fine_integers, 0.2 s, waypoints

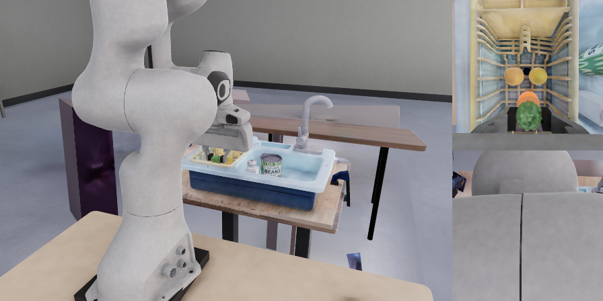R 328 16 93, -1 0 -100, -2 -100 0, 28. Camera -474 -352 467, 85 36 -37, 39 -92 -1
32752,1649,9341,-31371,372,108,2792

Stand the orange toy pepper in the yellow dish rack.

33509,2169,8187,-31372,514,78,2427
